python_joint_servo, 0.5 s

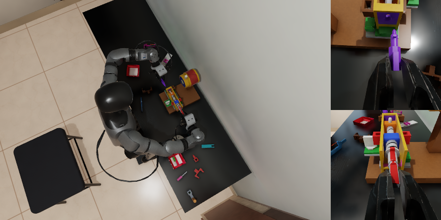R joints -57 -38 56 61 58 -28 86, 310 -80 99, -3 95 -31, 100 3 -1, 10. L joints -64 75 -59 10 -38 12 -67, 293 149 108, 3 -64 -77, -100 -8 2, 14. Camera 87 -322 1257, 12 25 -96, 90 -44 0
right.servo_j([-0.998, -0.659, 0.970, 1.070, 1.005, -0.492, 1.494])
right.gripper.move(0.010)
left.servo_j([-1.109, 1.314, -1.030, 0.169, -0.657, 0.209, -1.166])
left.gripper.move(0.014)

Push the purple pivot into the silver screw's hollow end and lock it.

right.gripper.move(0.000)
left.servo_j([-1.138, 1.243, -1.036, 0.236, -0.623, 0.183, -1.182])
left.gripper.move(0.000)
